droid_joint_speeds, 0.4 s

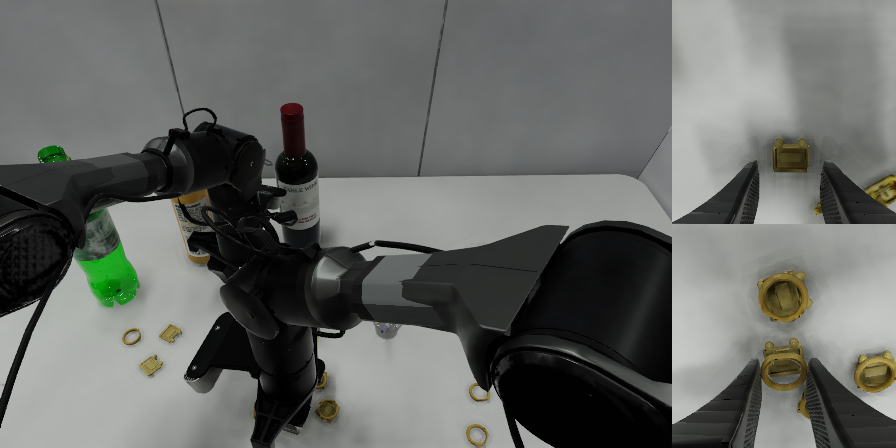R joints 55 127 -85 -2 57 -19, 245 21 27, -2 -2 -100, 96 -29 -1, 24. L joints -27 136 -108 2 67 -14, 420 95 34, -1 2 -100, -24 -97 -1, 34. Camera -8 -31 561, 72 1 -69, 1 -100 0

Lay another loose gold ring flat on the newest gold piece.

[-0.01, 0.04, 0.04, 0.00, -0.08, 0.00, 0.82, 0.00, 0.00, 0.00, 0.00, 0.00, 0.00, 0.66]
